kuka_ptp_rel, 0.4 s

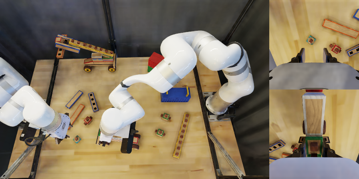R joints 171 -35 -148 86 -35 47 -131, -166 88 137, 5 26 -97, -98 18 0, 31. L joints -44 -27 13 25 7 51 155, -149 268 155, 0 1 -100, 98 -18 0, 44. Camera -350 -63 988, 44 0 -90, -4 -100 -2

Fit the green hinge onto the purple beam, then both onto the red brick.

R: PTP_REL {A1 0.11, A2 -0.49, A3 -0.30, A4 -0.30, A5 -0.48, A6 -0.74, A7 0.40}
R: GRIP(19.7)
L: GRIP(45.2)
